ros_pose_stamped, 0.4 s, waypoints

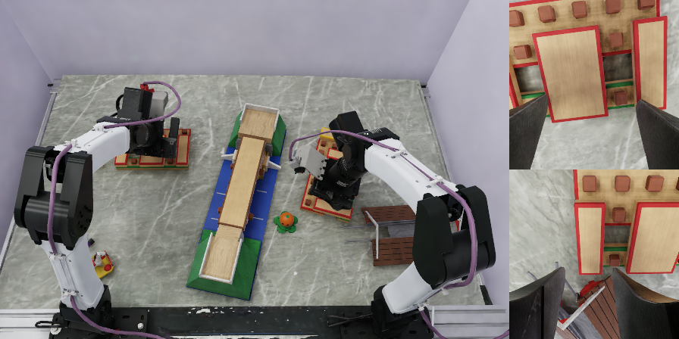R 277 -224 85, 11 23 -97, 95 -31 3, 46. L 437 225 58, 56 -11 -82, -15 -99 3, 86. Camera -189 9 974, 52 -4 -85, -2 -100 3
right_pose: {position: {x: 0.2769, y: -0.2239, z: 0.0851}, orientation: {x: -0.803, y: -0.582, z: -0.113, w: 0.060}}
right_gripper: {position: 0.0459}
left_pose: {position: {x: 0.4370, y: 0.2247, z: 0.0580}, orientation: {x: 0.952, y: -0.065, z: 0.296, w: 0.038}}
left_gripper: {position: 0.0859}

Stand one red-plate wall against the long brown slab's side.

right_gripper: {position: 0.0466}
left_pose: {position: {x: 0.4515, y: 0.2391, z: 0.0644}, orientation: {x: 0.938, y: -0.010, z: 0.347, w: 0.011}}
left_gripper: {position: 0.0866}
